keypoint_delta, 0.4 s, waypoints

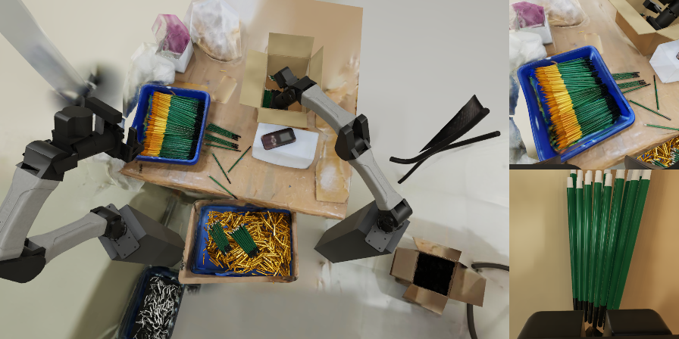R 56 984 599, -47 87 16, 86 49 -11, 0. L -360 735 367, 39 66 64, 86 0 -52, 74. Camera 1000, 1 93 36, 100 -1 0

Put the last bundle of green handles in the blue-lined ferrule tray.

R511496515529507532530504531 L500500500504500498496500502
